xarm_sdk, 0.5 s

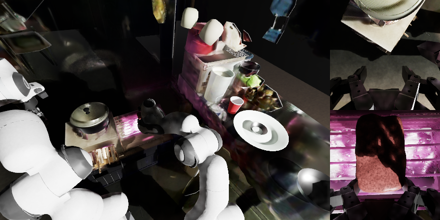R 638 149 186, 30 16 -94, 47 -88 0, 72. L 338 626 511, 0 0 -100, -49 -87 0, 64. Camera -129 -28 1114, 71 3 -71, 6 -100 3
right.set_servo_cartesian([638.2, 149.1, 186.4, -179.8, -20.0, 27.9])
right.set_gripper_position(724)
left.set_servo_cartesian([338.5, 625.7, 510.8, -179.9, 0.1, -29.6])
left.set_gripper_position(641)

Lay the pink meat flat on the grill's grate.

right.set_servo_cartesian([639.9, 148.4, 188.2, -179.8, -19.9, 28.0])
right.set_gripper_position(379)
left.set_servo_cartesian([338.5, 625.8, 510.8, -179.9, 0.1, -29.7])
